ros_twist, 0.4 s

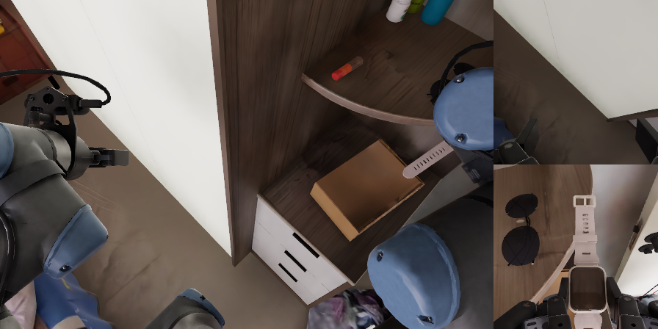R 383 -372 518, 42 -53 -74, -83 -55 -8, 37. L 379 284 414, 48 -1 -88, 0 -100 1, 88. Camera 61 7 996, 47 -1 -88, 1 -100 2

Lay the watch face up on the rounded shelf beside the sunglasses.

right_twist: {linear: {x: 0.267, y: 0.039, z: 0.050}, angular: {x: 0.16, y: 0.26, z: 0.24}}
right_gripper: {position: 0.000}
left_twist: {linear: {x: 0.000, y: 0.000, z: 0.000}, angular: {x: 0.00, y: 0.00, z: 0.00}}
left_gripper: {position: 0.088}
